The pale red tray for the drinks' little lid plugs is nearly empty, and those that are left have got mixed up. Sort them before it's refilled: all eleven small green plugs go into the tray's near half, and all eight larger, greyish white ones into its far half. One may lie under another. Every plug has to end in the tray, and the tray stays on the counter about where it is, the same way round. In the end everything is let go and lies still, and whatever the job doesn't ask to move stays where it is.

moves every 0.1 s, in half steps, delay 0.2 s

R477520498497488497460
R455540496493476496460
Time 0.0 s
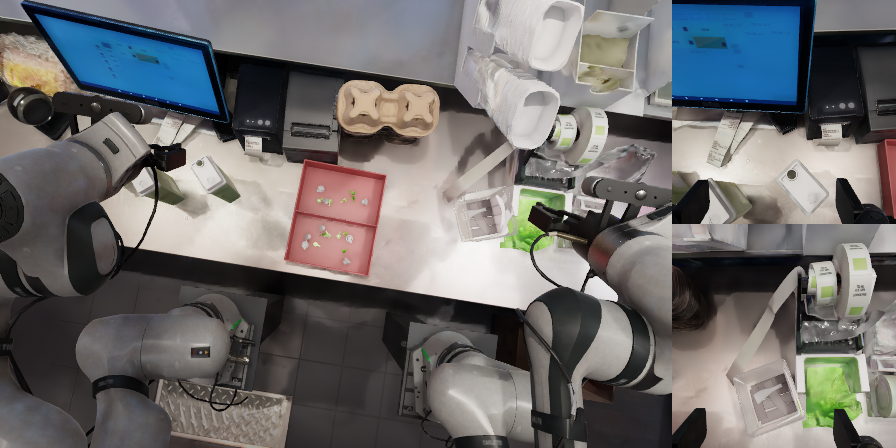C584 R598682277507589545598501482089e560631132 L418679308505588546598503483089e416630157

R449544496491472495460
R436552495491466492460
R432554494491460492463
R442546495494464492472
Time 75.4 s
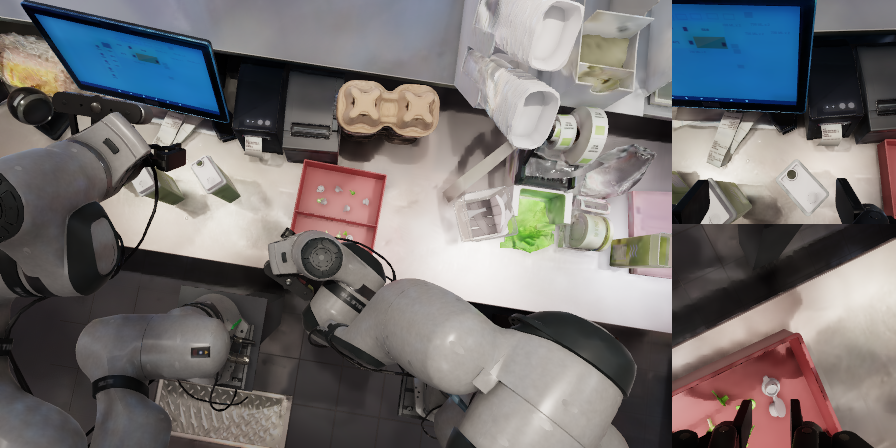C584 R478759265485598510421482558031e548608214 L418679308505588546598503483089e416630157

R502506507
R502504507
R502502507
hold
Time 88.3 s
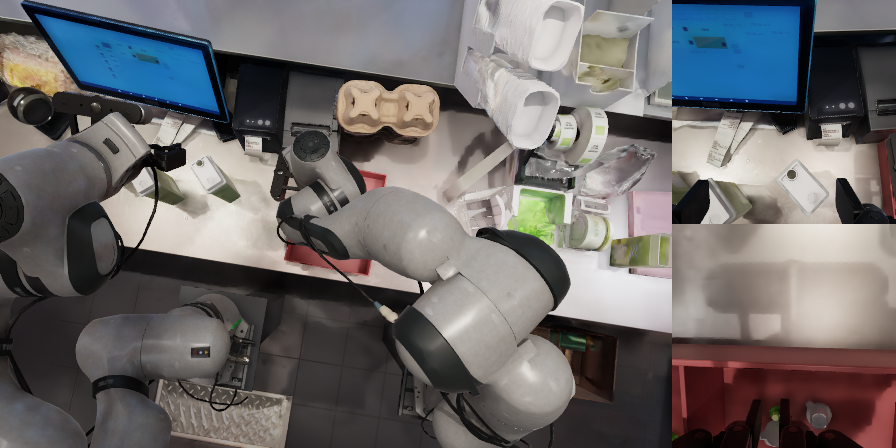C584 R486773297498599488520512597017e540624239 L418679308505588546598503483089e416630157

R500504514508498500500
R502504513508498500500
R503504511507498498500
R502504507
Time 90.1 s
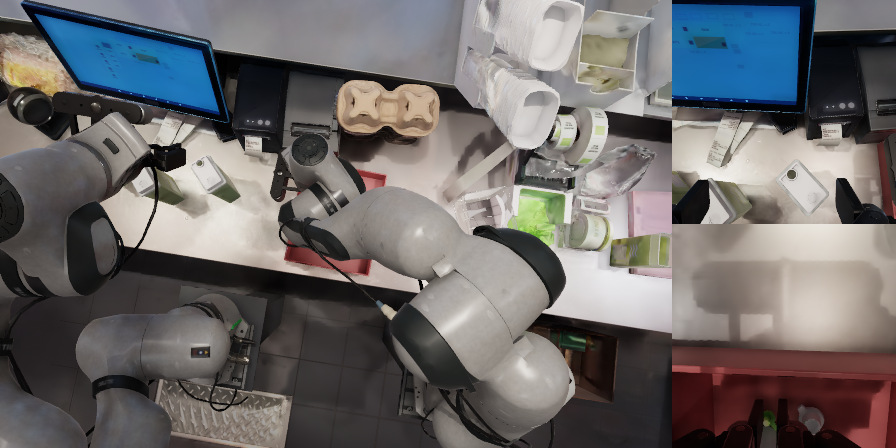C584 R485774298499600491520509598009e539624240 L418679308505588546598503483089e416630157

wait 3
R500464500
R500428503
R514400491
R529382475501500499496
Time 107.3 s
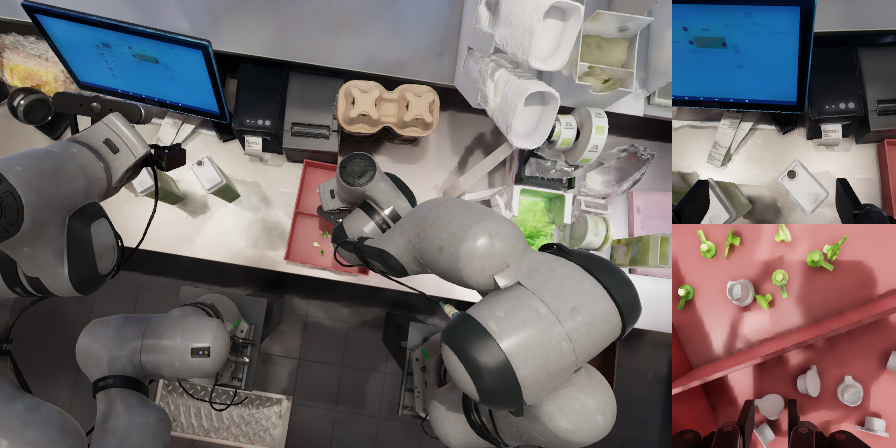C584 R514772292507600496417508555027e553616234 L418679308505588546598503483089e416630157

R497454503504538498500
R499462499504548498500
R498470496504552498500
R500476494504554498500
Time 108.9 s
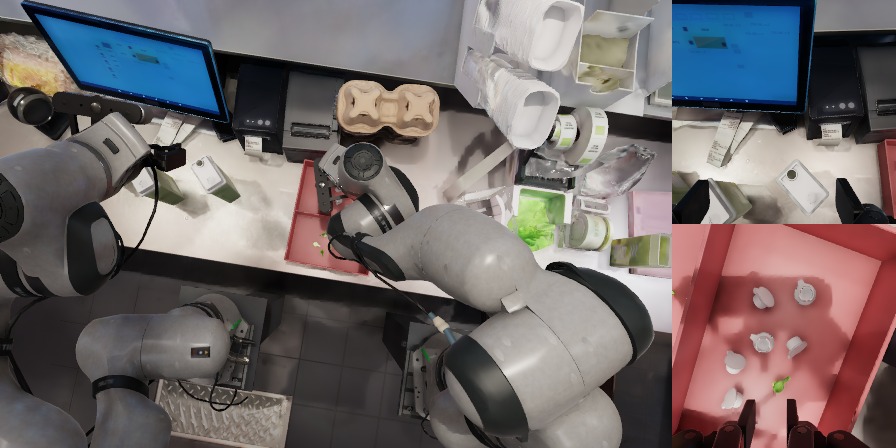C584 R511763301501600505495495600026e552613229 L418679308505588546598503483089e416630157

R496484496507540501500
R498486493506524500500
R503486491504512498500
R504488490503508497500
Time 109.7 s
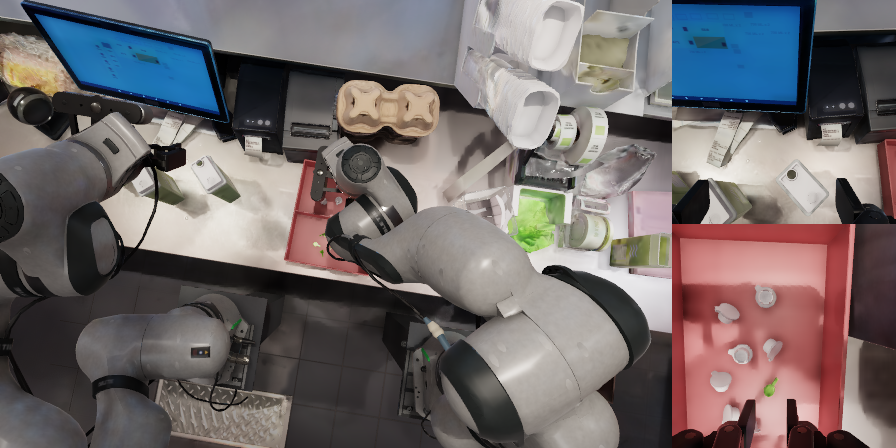C584 R509762302500600508519492598026e551613228 L418679308505588546598503483089e416630157

R505496491
R505498494
R504500498
hold
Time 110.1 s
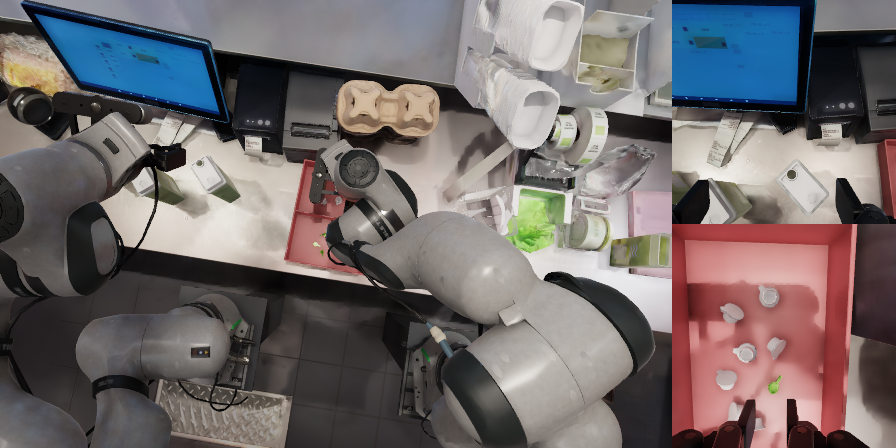C584 R509760301501600509520491598026e552612226 L418679308505588546598503483089e416630157

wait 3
R503518503
R506536503
R507550504
R504558507
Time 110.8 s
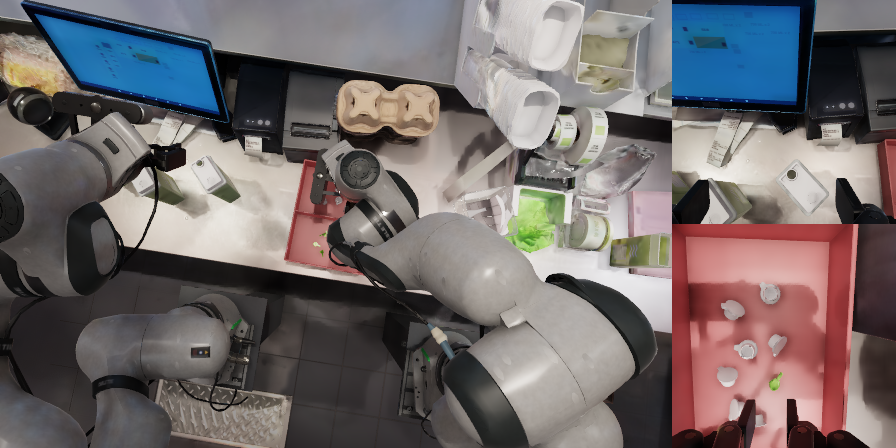C584 R510760301502600509519491598026e552612226 L418679308505588546598503483089e416630157

R499556510
R493548510
R492540512
R488534513
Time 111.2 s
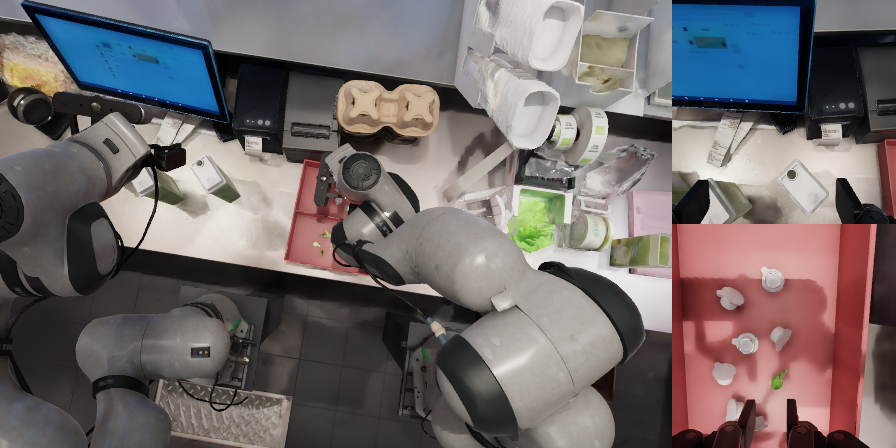C584 R512766300503600507519492598026e550614229 L418679308505588546598503483089e416630157

R488532516
R488528516
R488528516
R486528517
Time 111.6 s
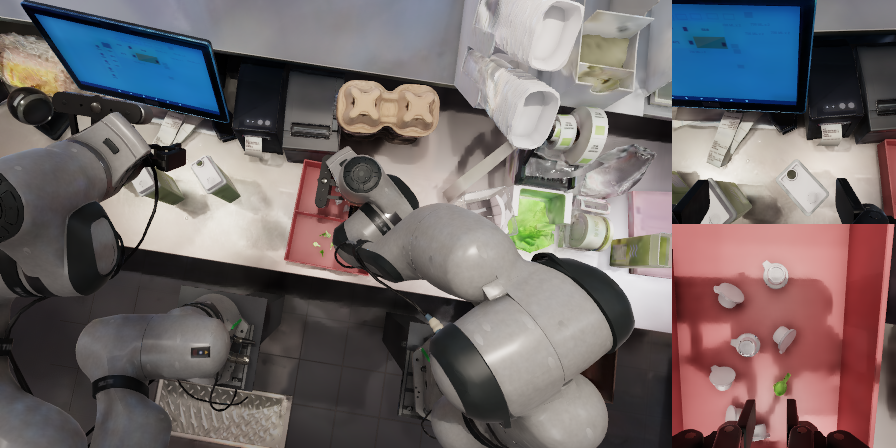C584 R513770299503600507519492598026e549615232 L418679308505588546598503483089e416630157

R486524517
R486520517
R488516516
R489514517
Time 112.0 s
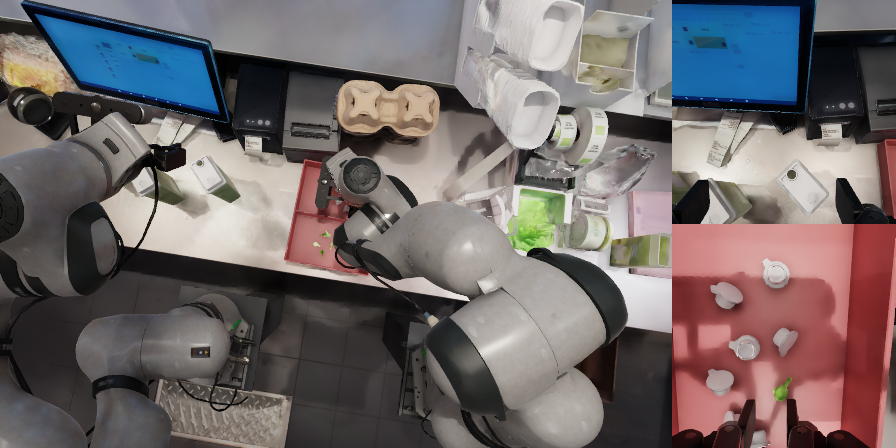C584 R513772299503600507519492598026e548617233 L418679308505588546598503483089e416630157

R490512513
R493510510
R496506504
hold
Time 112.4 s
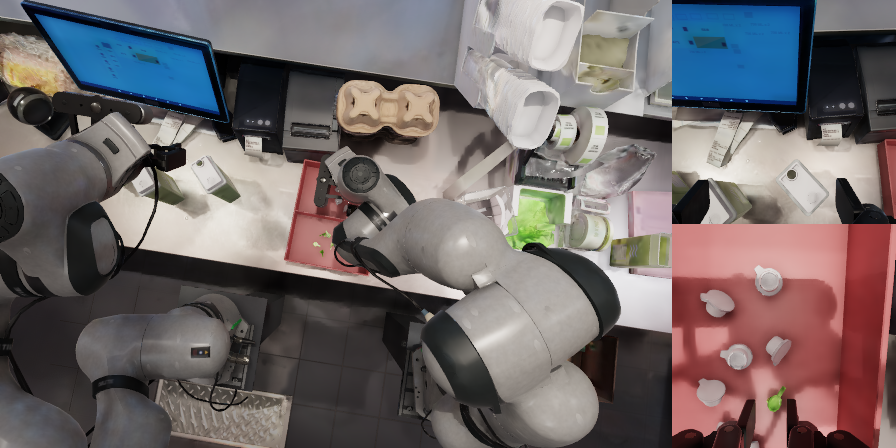C584 R511773301502600508519492598026e548618235 L418679308505588546598503483089e416630157

hold
R501496499
R501496499
R501496499
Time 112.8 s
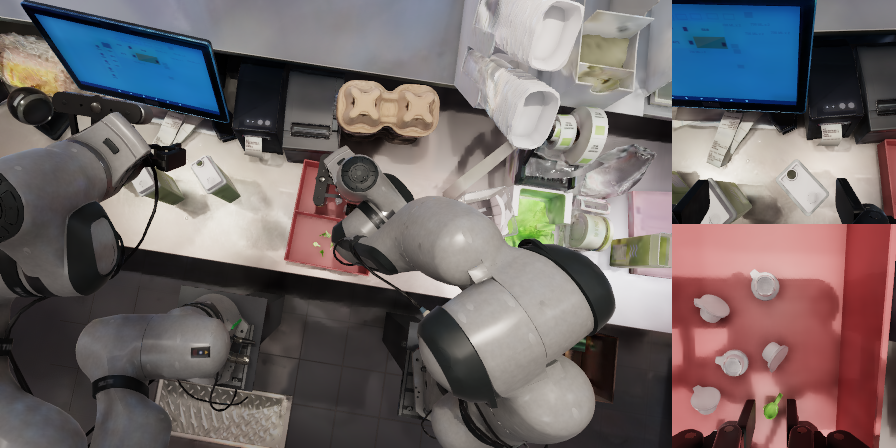C584 R511774302502600508519491598026e547619236 L418679308505588546598503483089e416630157

R501496499
R501496499
R501496499
R501496499
R501496499
R501496499500500500474
R501496499500500500474
R501498499500500500477
R503498497500500500487
R503500497500500500491
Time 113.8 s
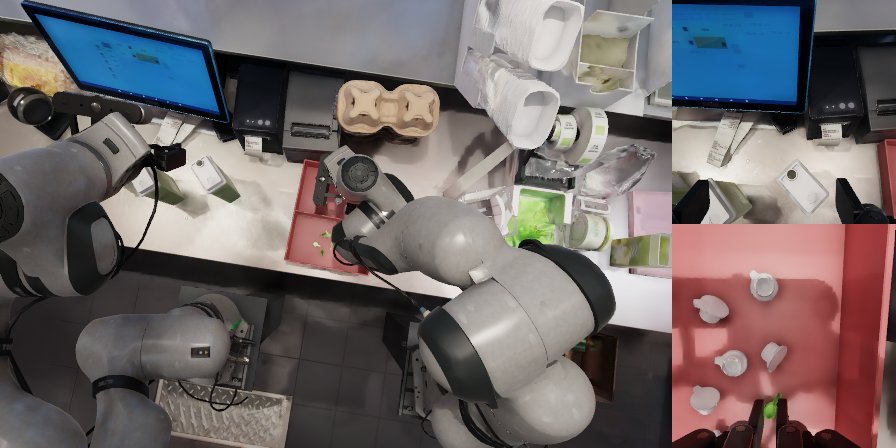C584 R511774302502600509519491598012e547618236 L418679308505588546598503483089e416630157

R503500497500500500491
R503500497500500500491
R503500497
R501500496
R501500496
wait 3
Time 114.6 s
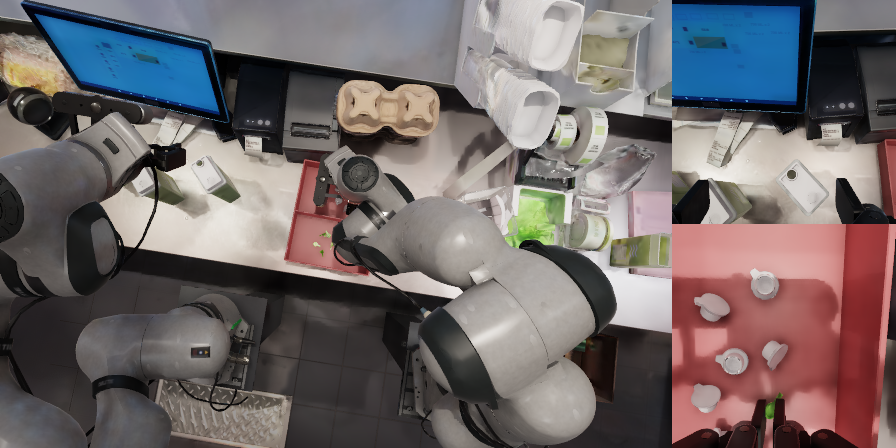C584 R511774302502600508519491598010e547618236 L418679308505588546598503483089e416630157

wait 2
R500464497
R498428493
R500406467493500502491
R505398439484500502491
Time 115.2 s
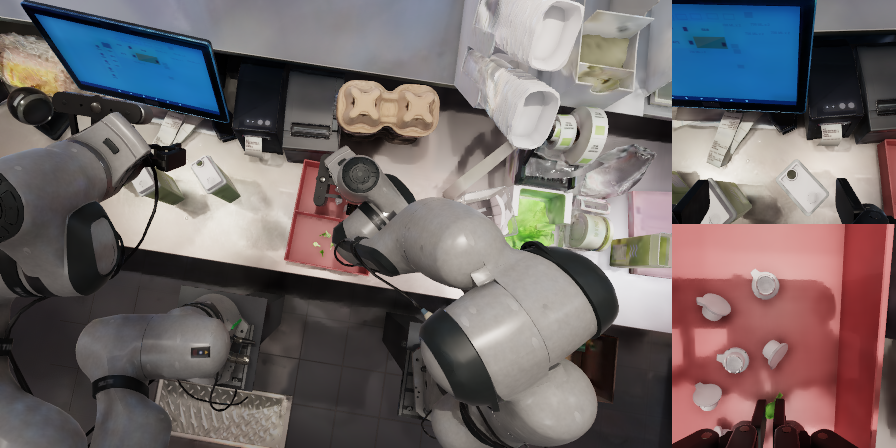C584 R511772302501600509519491598010e548617234 L418679308505588546598503483089e416630157

R509418412480500503491
R514440398480498503491
R514464409482496502491
R514480406482496502491
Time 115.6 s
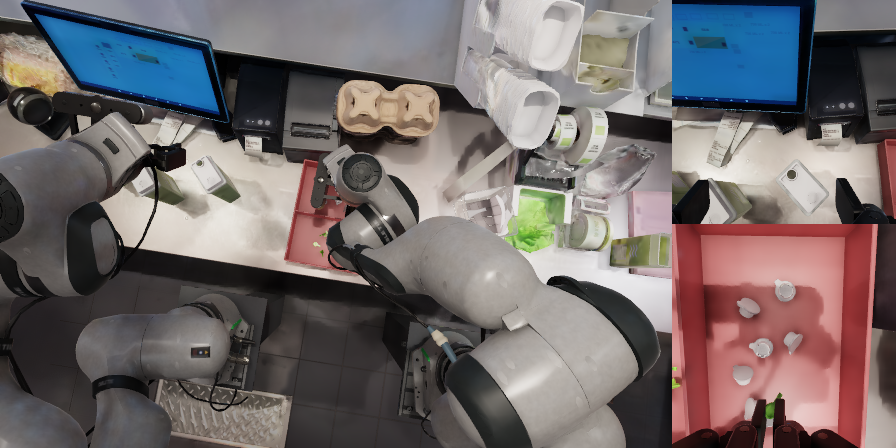C584 R510760295500600505521495598010e553611224 L418679308505588546598503483089e416630157

R511490403480496503491
R509494415483496503491
R509498412485496505491
R507502408483498506491
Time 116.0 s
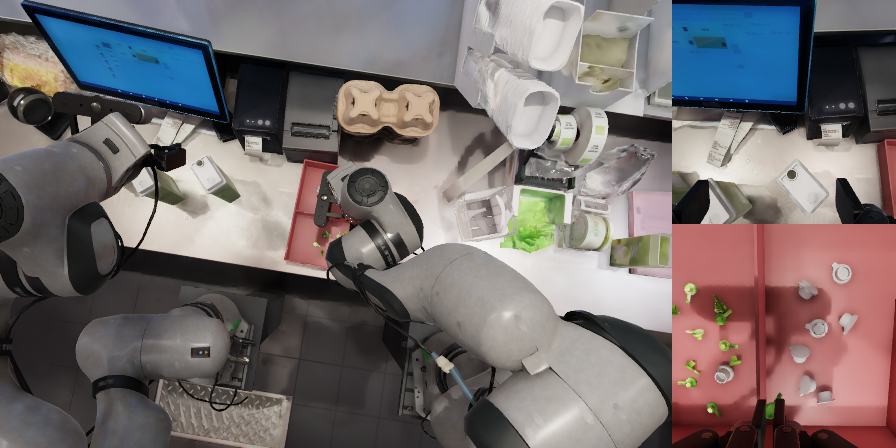C584 R512757282500600498521502598010e556607215 L418679308505588546598503483089e416630157

R506504418485498505491
R503516421485496505491
R498524426485496505491
R494530431485496505491
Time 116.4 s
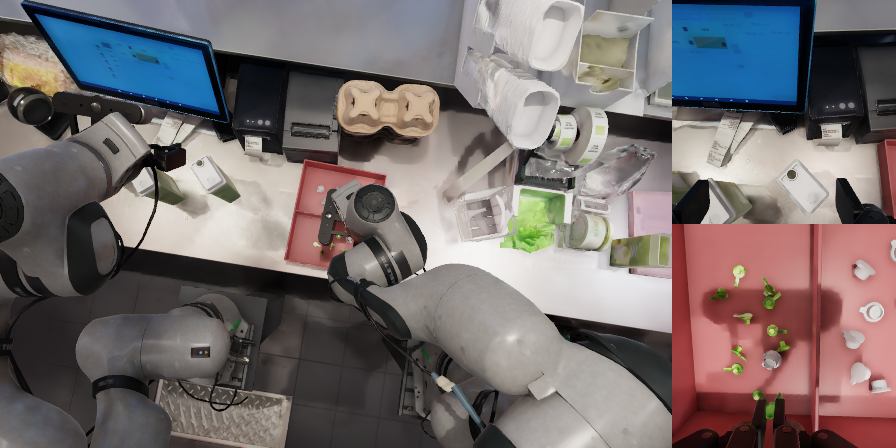C584 R514759269499600492522508597010e557606210 L418679308505588546598503483089e416630157

R490522452489496506491
R488528472492496506491
R484532485495496506491
R483538492495496506491
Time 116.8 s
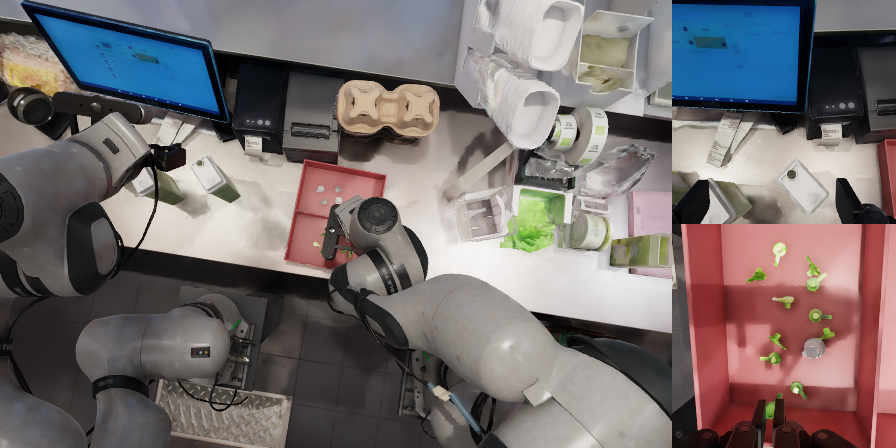C584 R515763261499599486521514597010e556606210 L418679308505588546598503483089e416630157

R480540492495496506491
R480536495495496506491
R480532495495498506491
R479530496495498506491
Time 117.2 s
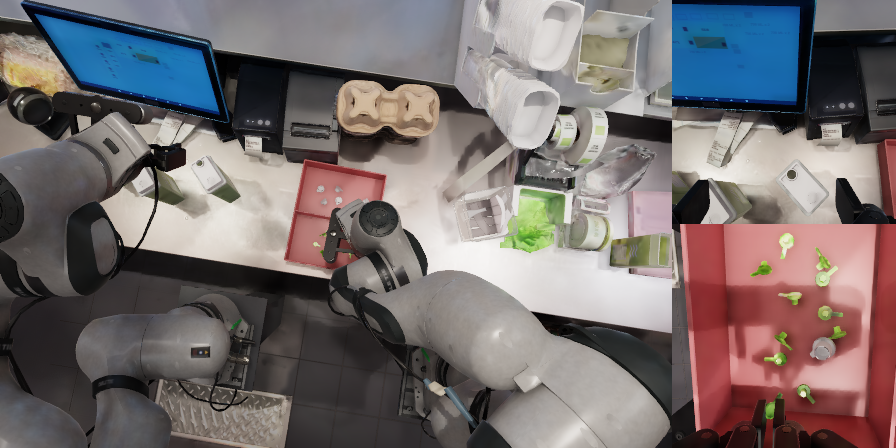C584 R515766259499599486521514597010e555606212 L418679308505588546598503483089e416630157

R477528498495498506491
R477528498496496504491
R477522501497496506491
R477516503497496506491
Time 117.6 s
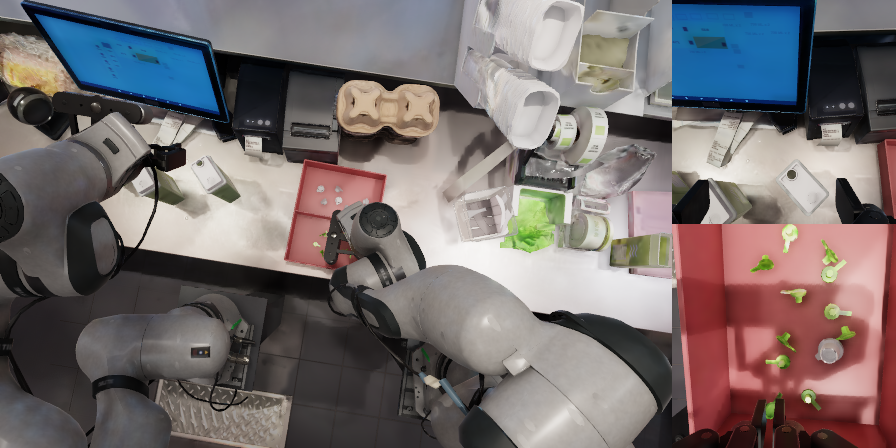C584 R516769258499599485521515596010e553607215 L418679308505588546598503483089e416630157

R477512503497496506491
R477508503497498506491
R477508503496498504491
R479508505496498504491
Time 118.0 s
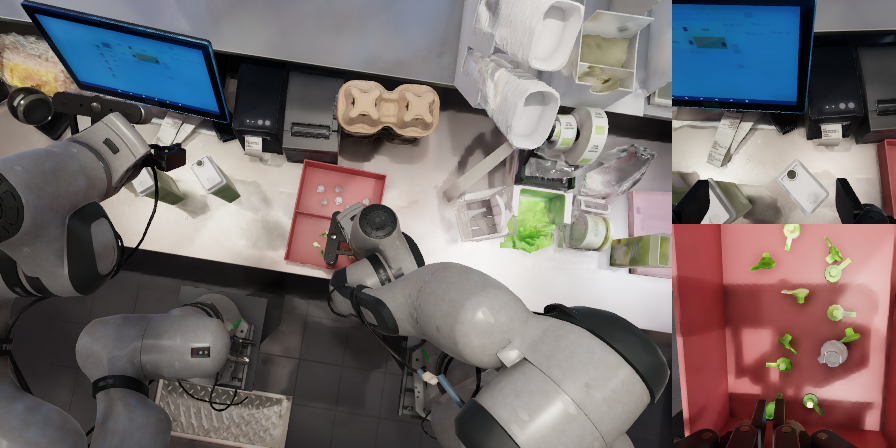C584 R515771258498599485521515597010e553608217 L418679308505588546598503483089e416630157

R482508505496498504491
R485506505
R492504503
hold
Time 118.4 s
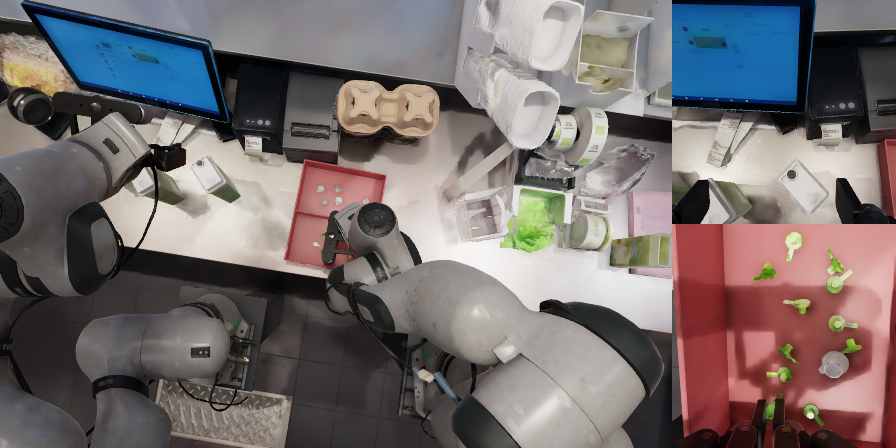C584 R513772258497599484520517597010e552609218 L418679308505588546598503483089e416630157

hold
R504498498
R504496498
R504496498
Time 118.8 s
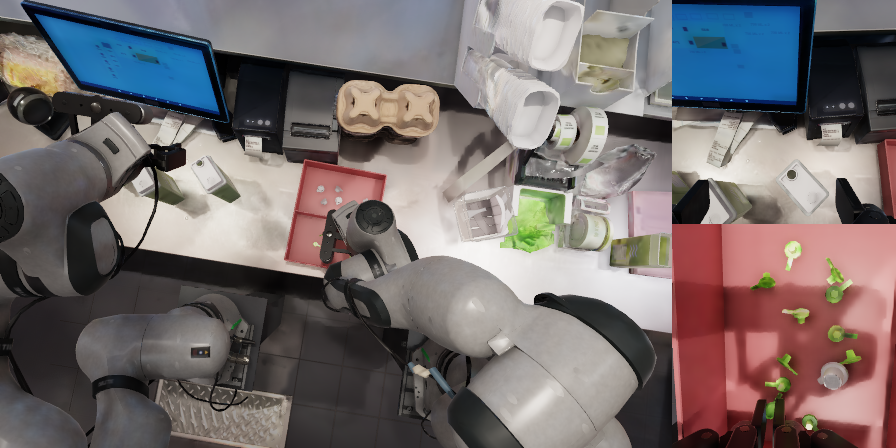C584 R512772259496598483520517597010e551609220 L418679308505588546598503483089e416630157

R504496498
R504496498
R504496498
R504496498
R503496497
R503496497
R501496499
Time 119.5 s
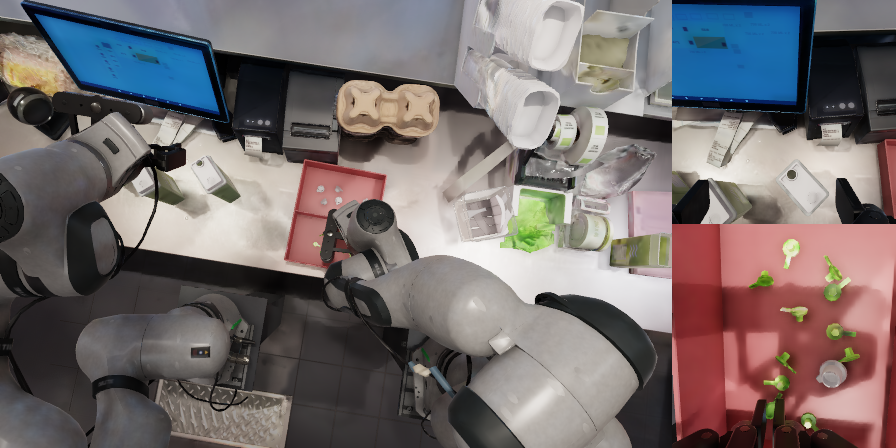C584 R513772259496598483520518596010e551609220 L418679308505588546598503483089e416630157

R501496499
hold
hold
hold
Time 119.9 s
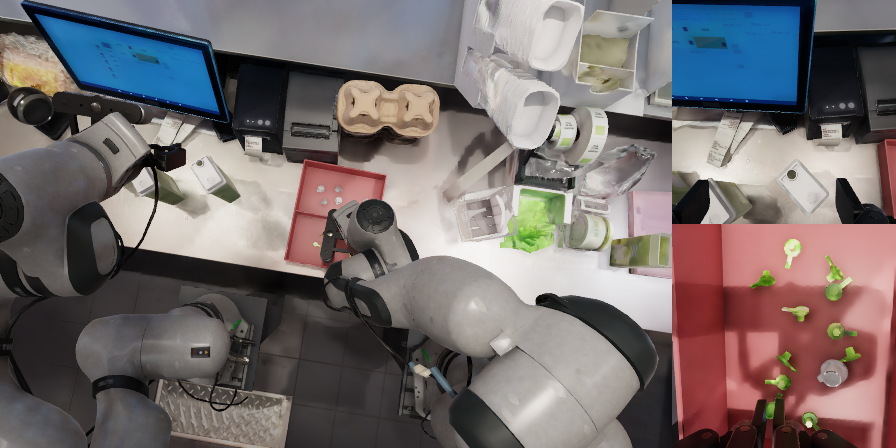C584 R512772259496598483520518596009e551609220 L418679308505588546598503483089e416630157

hold
hold
R501500499500500500518
R501498499500500500518
R502482504500500500517
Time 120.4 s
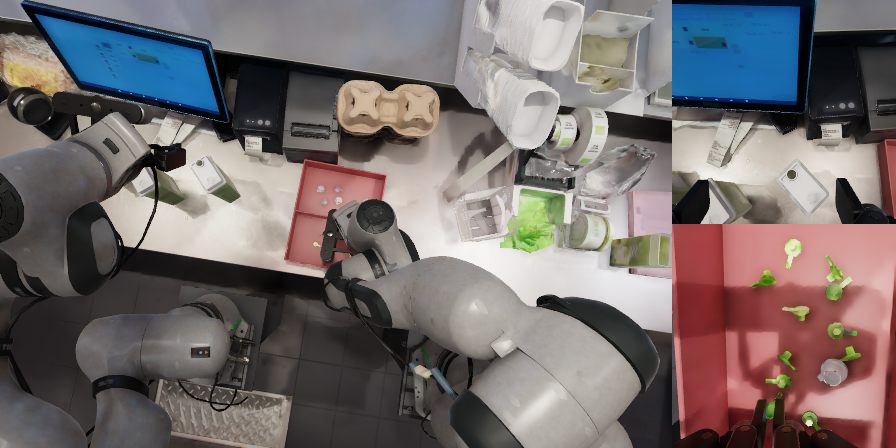C584 R513772259496598482520518596010e552609219 L418679308505588546598503483089e416630157

R502466507500500500508
R502460510504514498500
R499458513507530496500
R498464514508542494500
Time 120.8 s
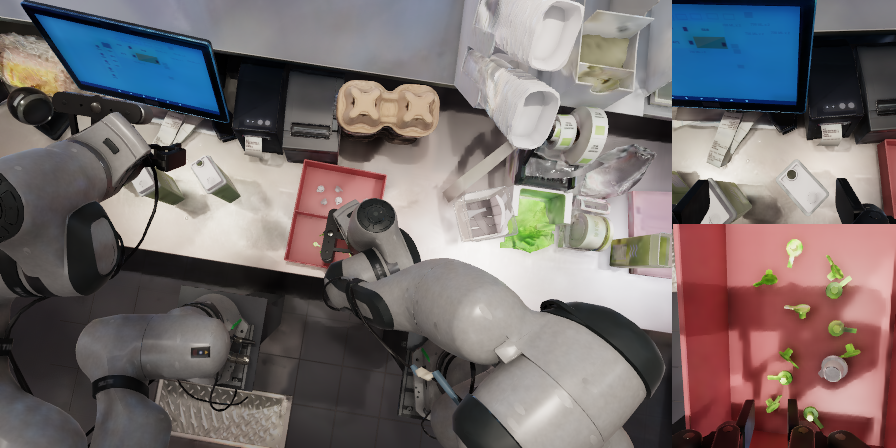C584 R513770259496598482520518596027e553608217 L418679308505588546598503483089e416630157

R496470513508550494500
R492476514507552493500
R491482516508552491500
R486486520508552491500
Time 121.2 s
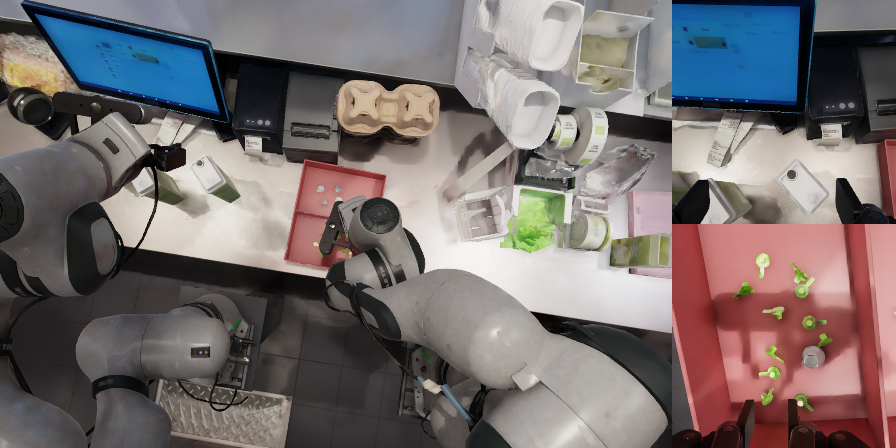C584 R512764261495599487538514591027e555606212 L418679308505588546598503483089e416630157

R485490522508552491500
R481496526510552493500
R477500530513552493500
R474506533513552493500
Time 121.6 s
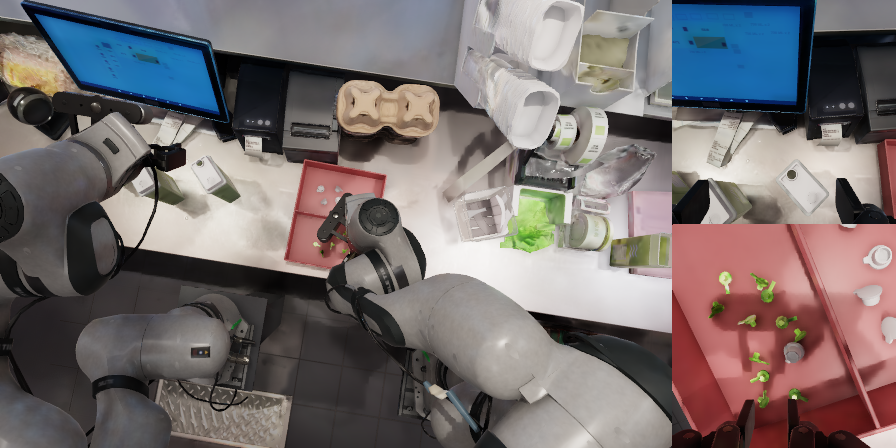C584 R512762264496599490561510579027e556606210 L418679308505588546598503483089e416630157

R471510533513554493500
R471520531511554494500
R471530528510554495500
R475544523508538497500
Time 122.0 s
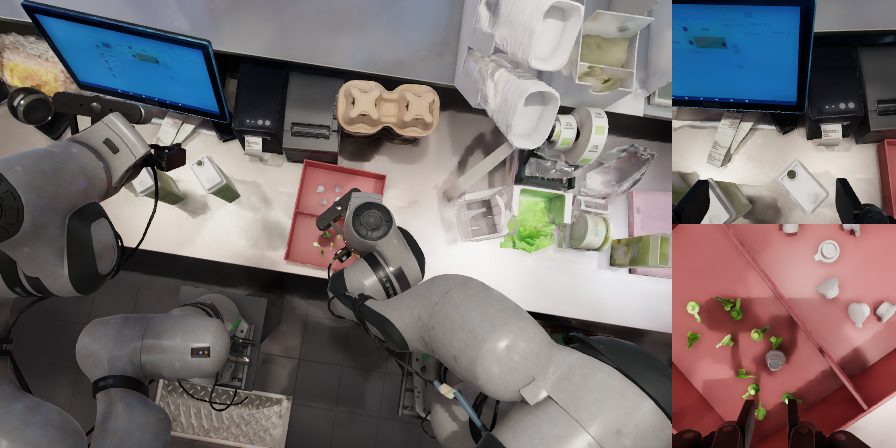C584 R511761267498600496579504561027e556606210 L418679308505588546598503483089e416630157

R478554518504522498500
R481552515503512500500
R481550515501506501500
R481544515
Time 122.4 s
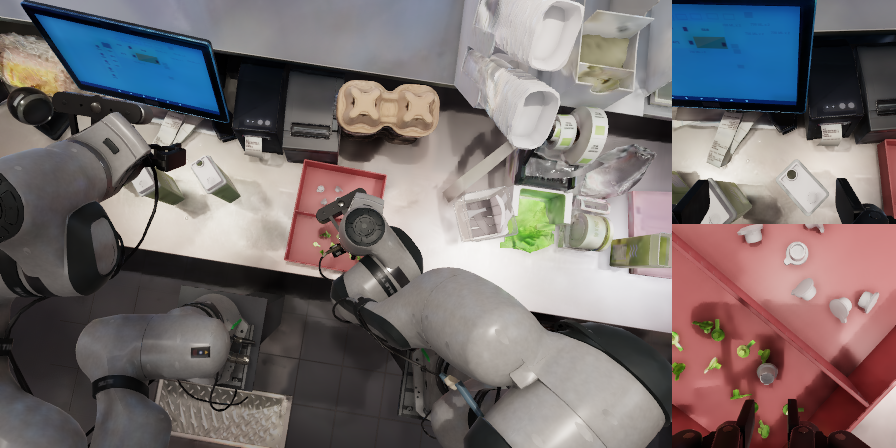C584 R510765268500600499589500546027e554607214 L418679308505588546598503483089e416630157

R479540513
R479538513
R481536512
R481534512
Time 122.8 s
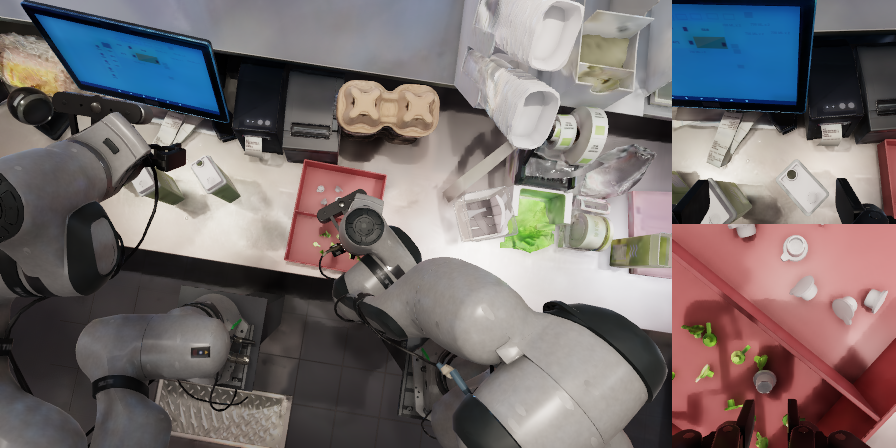C584 R510769268500600499589500545027e552609218 L418679308505588546598503483089e416630157

R482534513
R482530513
R483524512
R483520512
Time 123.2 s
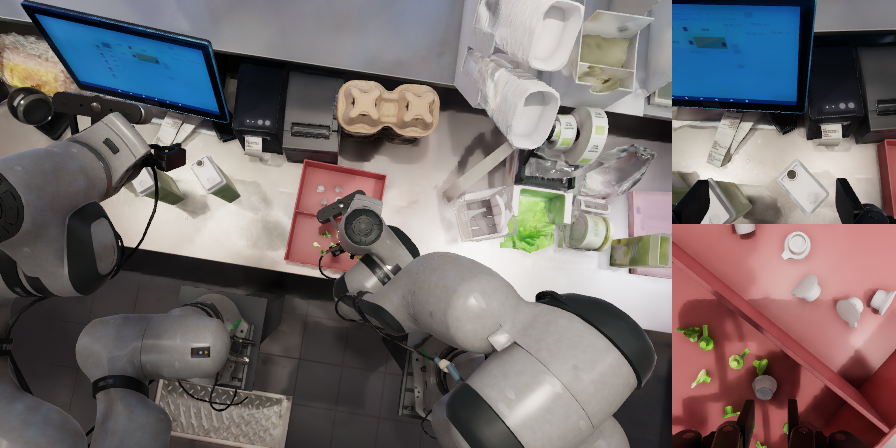C584 R510771268500600499589500545027e551610221 L418679308505588546598503483089e416630157

R482518510
R482516510
R483518512
R486516509
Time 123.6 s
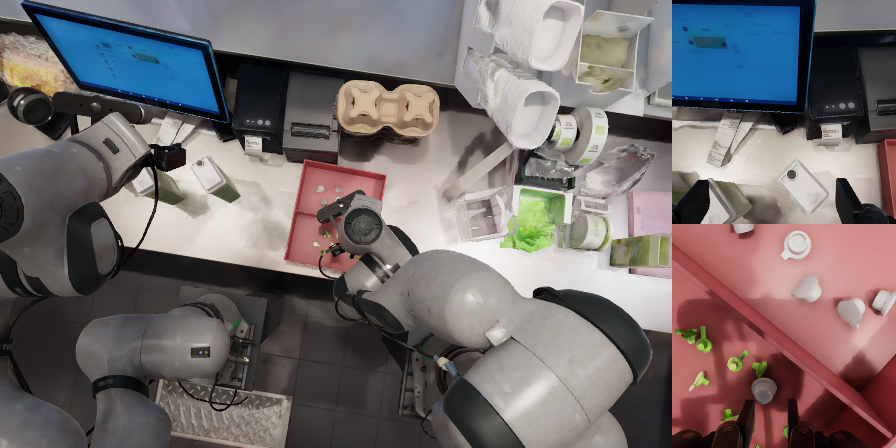C584 R510772269500600499589500545027e550610222 L418679308505588546598503483089e416630157

R492514506
R496508504
hold
hold
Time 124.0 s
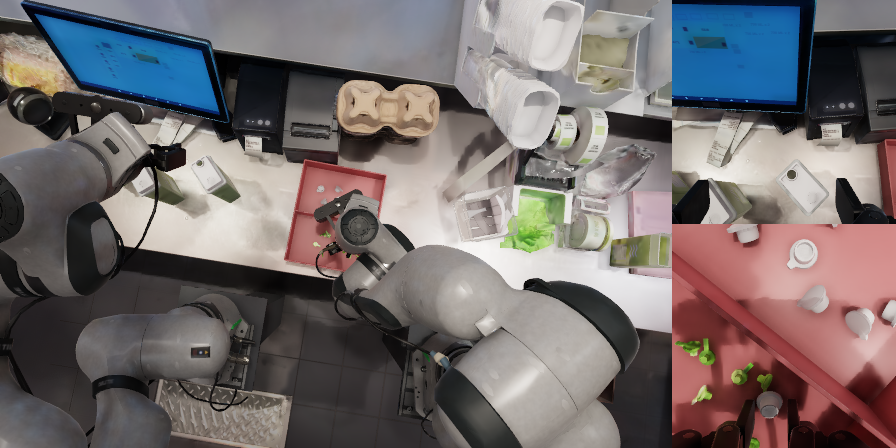C584 R508774270500600500590500545027e549612224 L418679308505588546598503483089e416630157

R501496499
R501494499
R501496499
R501496499
R501496499
R501496499
R501496499
R501496499
R501496499500500500473
R503496497500500500473
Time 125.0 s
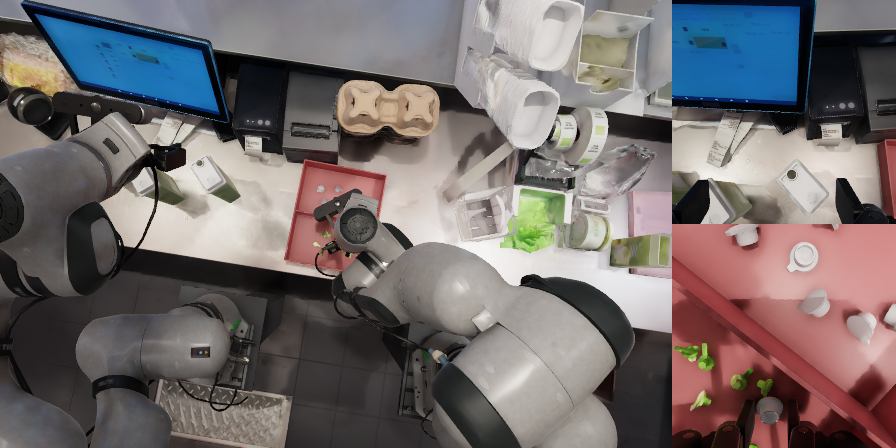C584 R508775270500600500590500544027e548612225 L418679308505588546598503483089e416630157

R501498496500500500476
R503500494499500499483
R503500494499500499483
R503500494499500499483
